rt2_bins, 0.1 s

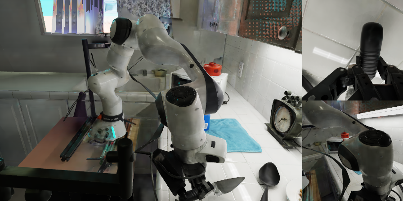R 383 -543 257, 23 10 -97, -44 90 -1, 31. Camera 254 -977 741, -3 92 -39, 100 3 0

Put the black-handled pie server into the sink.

0 128 128 129 128 128 128 254
